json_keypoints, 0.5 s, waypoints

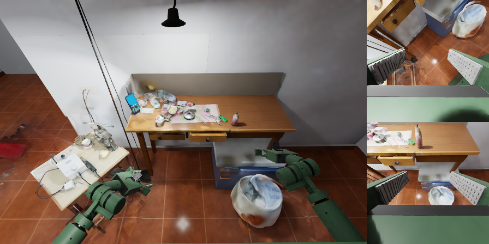R 660 -417 152, 72 0 -69, -1 -100 -1, 85. L 548 200 65, 53 -28 -80, -69 -69 -22, 85. Base. Camera 111 -1 903, 71 0 -70, -1 -100 -1
{"right": {"points": [574.0, -416.6, 234.9, 661.1, -364.3, 152.2, 659.7, -469.5, 151.1]}, "left": {"points": [484.3, 233.9, 161.2, 512.2, 164.1, 53.9, 584.6, 236.8, 77.0]}, "base": [0.0, 0.0, 0.000]}

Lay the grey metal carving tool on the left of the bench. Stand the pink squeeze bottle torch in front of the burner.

{"right": {"points": [574.0, -416.7, 234.9, 661.1, -364.4, 152.2, 659.7, -469.6, 151.1]}, "left": {"points": [446.9, 118.5, 170.8, 442.6, 57.5, 54.9, 540.3, 77.2, 88.7]}}
